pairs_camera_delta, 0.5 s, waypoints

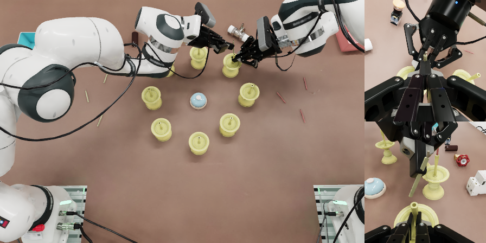R 207 -243 1086, -76 20 61, 1 -95 32, 8. L 174 -272 1017, 88 13 46, 24 72 -66, 3. Camera 1051, -4 -32 -95

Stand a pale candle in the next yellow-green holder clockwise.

R: position x=+0 y=+1 z=+3 rotation rx=-0.2 ry=+0.1 rz=-0.1 grip=-8 | L: position x=+6 y=+2 z=+4 rotation rx=-0.3 ry=-0.9 rz=+0.2 grip=-3
